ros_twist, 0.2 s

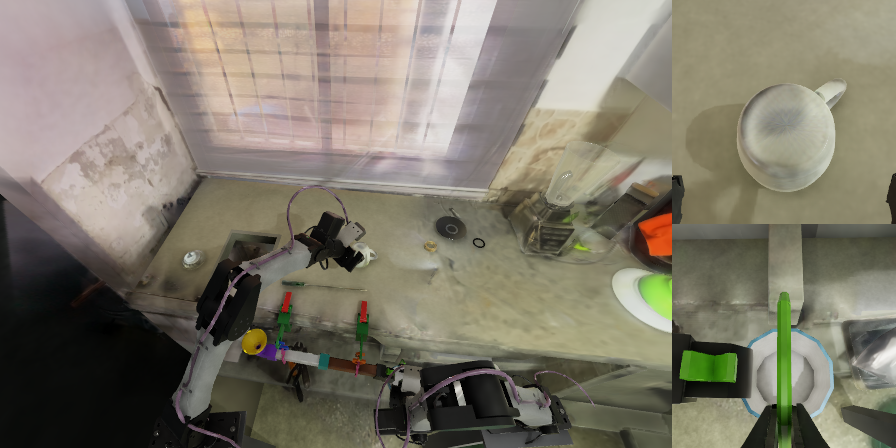R 109 -151 -123, 63 -12 -76, -18 -98 0, 5. L 461 -8 94, 42 -57 -71, -80 -59 0, 89. Camera -79 64 875, 64 -3 -77, -4 -100 0

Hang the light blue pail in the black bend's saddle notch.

right_twist: {linear: {x: 0.002, y: 0.022, z: -0.006}, angular: {x: 0.00, y: 0.00, z: -0.02}}
right_gripper: {position: 0.000}
left_twist: {linear: {x: 0.000, y: 0.000, z: 0.000}, angular: {x: 0.00, y: 0.00, z: 0.00}}
left_gripper: {position: 0.090}
